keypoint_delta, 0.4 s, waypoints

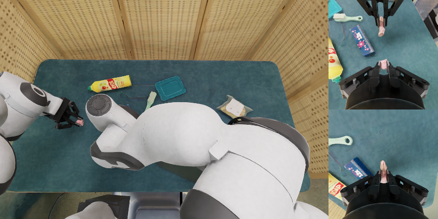R -230 778 212, -16 99 5, -34 -1 -94, 14. L -384 777 252, 39 91 -11, -30 2 -95, 17. Camera 865, 1 93 37, 100 -1 0

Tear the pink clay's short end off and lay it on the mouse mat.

R510495489497499489507500516 L493504507504499510495500478
